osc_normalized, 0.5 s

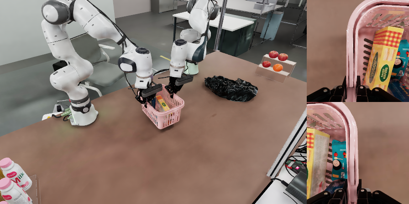R 300 -230 162, 0 7 -100, -15 -99 -7, 17. L 335 -46 167, -2 -6 -100, -12 -99 7, 17. Camera 1045 -793 886, -62 51 -60, 64 77 0

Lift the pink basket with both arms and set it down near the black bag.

[0.001, -0.001, 0.087, 0.000, 0.000, 0.000, 1.00, -0.001, -0.001, 0.083, 0.000, 0.000, 0.000, 1.00]
